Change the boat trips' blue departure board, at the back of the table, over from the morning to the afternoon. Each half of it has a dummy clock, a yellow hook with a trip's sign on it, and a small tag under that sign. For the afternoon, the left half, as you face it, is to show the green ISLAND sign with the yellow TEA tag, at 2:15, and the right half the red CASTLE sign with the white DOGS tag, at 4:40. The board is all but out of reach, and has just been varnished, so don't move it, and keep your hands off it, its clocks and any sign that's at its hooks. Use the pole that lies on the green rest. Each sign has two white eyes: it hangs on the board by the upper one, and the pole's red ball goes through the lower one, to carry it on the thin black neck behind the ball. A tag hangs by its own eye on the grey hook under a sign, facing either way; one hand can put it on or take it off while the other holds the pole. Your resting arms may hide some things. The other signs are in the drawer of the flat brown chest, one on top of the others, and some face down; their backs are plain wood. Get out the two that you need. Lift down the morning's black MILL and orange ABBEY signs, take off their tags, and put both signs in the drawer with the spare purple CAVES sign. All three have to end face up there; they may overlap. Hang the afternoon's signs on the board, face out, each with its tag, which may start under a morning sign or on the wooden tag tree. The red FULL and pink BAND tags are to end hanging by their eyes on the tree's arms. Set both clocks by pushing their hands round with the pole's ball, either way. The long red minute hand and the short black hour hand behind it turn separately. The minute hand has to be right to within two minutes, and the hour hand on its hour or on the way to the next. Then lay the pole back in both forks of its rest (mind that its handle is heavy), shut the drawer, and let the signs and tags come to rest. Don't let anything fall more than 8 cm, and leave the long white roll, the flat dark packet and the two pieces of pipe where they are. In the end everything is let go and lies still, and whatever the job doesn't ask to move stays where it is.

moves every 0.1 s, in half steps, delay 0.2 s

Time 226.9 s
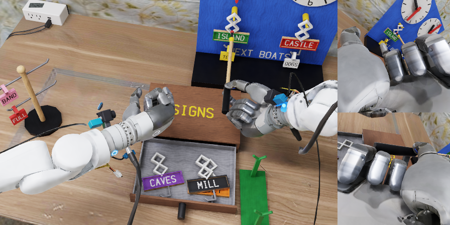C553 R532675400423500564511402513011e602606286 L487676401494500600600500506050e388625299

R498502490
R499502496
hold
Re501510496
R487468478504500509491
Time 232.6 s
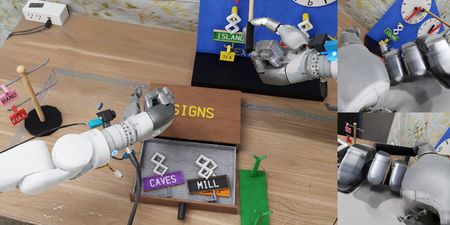C553 R541634409428468562543410503011e601612283 L487676401494500600600500506050e388625299

hold
hold
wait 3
R498496492
R495494485
R492494461
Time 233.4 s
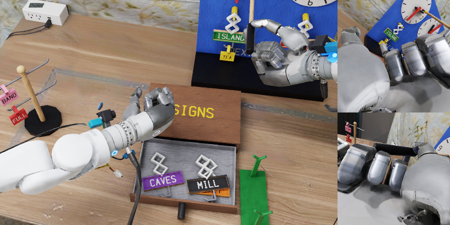C553 R540634408428468562543410503011e603613280 L487676401494500600600500506050e388625299

R490498441
R479520437
R470538445
R464548446e506538458
R467556468e491542477
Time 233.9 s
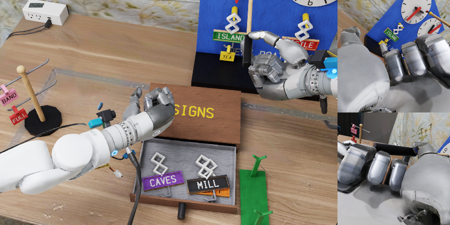C553 R535637396428468562543410503011e607617272 L487676401494500600600500506050e388625299

R469558488
R477540499
R486530513
R493524524
R493520524
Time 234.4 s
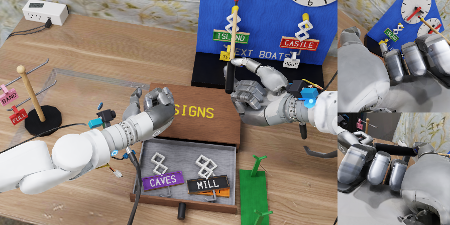C553 R530648395428468562543410503011e605623270 L487676401494500600600500506050e388625299

R494514522
R495512517
R497508515
R497506513
R497506513
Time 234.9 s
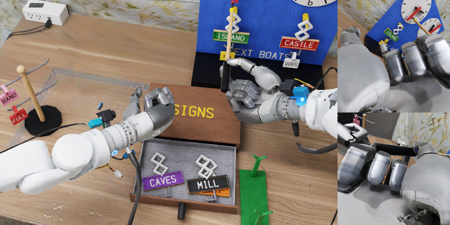C553 R529652399429468562543410504011e601624274 L487676401494500600600500506050e388625299

R496508511
R496506511
R497502507
hold
hold
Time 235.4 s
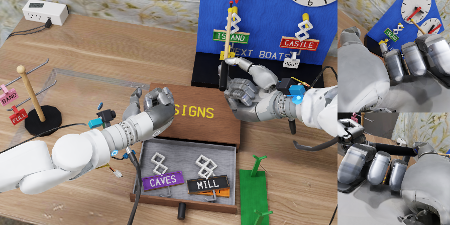C553 R529654402429468562543410504011e599624277 L487676401494500600600500506050e388625299

hold
R500498510498498500491
R502500520
R505498532
R506498538
R515500523
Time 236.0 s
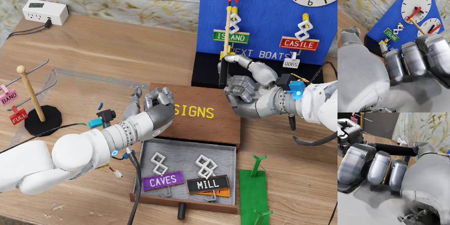C553 R529654405428469562543410505011e598624280 L487676401494500600600500506050e388625299

R524502507
R530504498
R532502497
R532498497
R532494497
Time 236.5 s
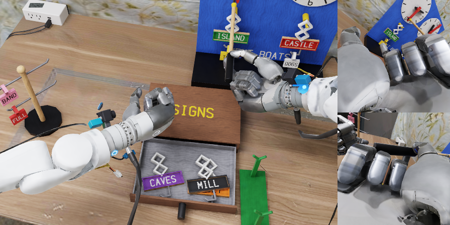C553 R534654407428469562543410505011e597621282 L487676401494500600600500506050e388625299

R532490497
R533486499
R531484500
R529482500
R526480499
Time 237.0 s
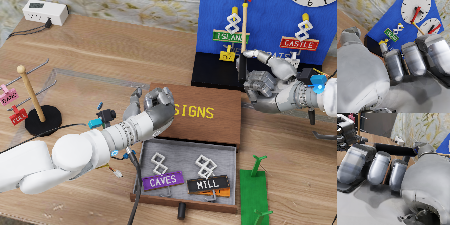C553 R540652406428469562543410505011e599620282 L487676401494500600600500506050e388625299

R526478499
R524476499
R522474499
R516478499
R510482500
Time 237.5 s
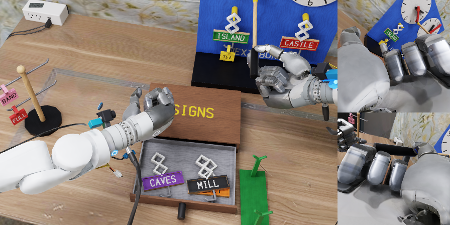C553 R546648406428469562543410505011e601617281 L487676401494500600600500506050e388625299

R508484500
R508484500
R508482500
R506484499
R506482499
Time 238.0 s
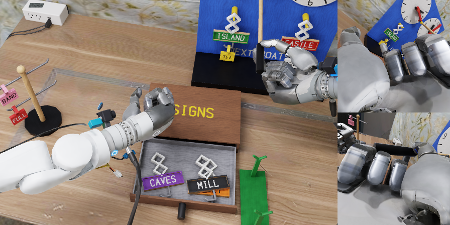C553 R547644406428469562543410505011e602616280 L487676401494500600600500506050e388625299

R506482501
R504488501
R502494502
R502498502
R504498501
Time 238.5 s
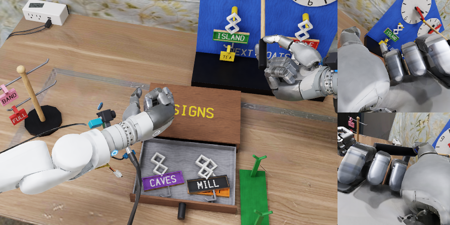C553 R548642405428469562543410505011e602615280 L487676401494500600600500506050e388625299

hold
hold
hold
R498502492
R497506484
R496510470
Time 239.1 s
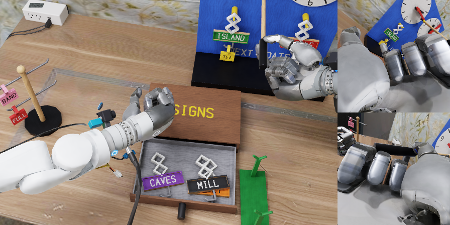C553 R548641405428469562543410504011e603615279 L487676401494500600600500506050e388625299

R494508460
R524496470496506493491
R549486482495510485491
R560476492498510482491
R534480495500506490491
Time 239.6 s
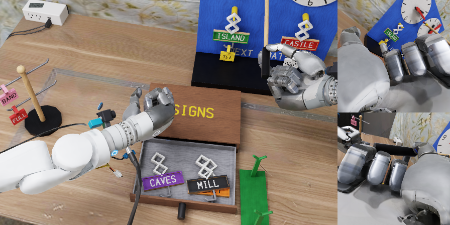C553 R552641399429474565538408505011e608615272 L487676401494500600600500506050e388625299

R528484496498506492491
R527488494498504490491
R530486496500504490491e508494488
R524488497499504494491e506496491
R518494496499504496491
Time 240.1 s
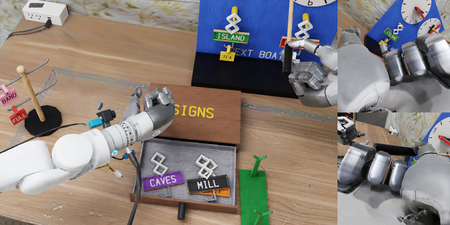C553 R561636397430482569529404504011e612610268 L487676401494500600600500506050e388625299

R516496497499504494491
R514494497499502494491
R514494497499502496491
R514494499499502496491
R512496500
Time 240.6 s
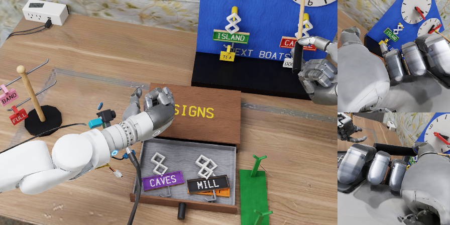C553 R565635397431485571525403505011e613609266 L487676401494500600600500506050e388625299

R506496499
hold
hold
hold
hold
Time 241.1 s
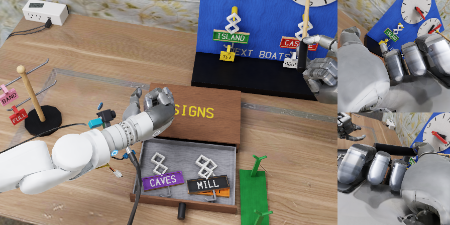C553 R566635397431486571525403505011e613609267 L487676401494500600600500506050e388625299

R502500510
R504502520
R504500530
R503500532
R503498534
R503500534
R506494521
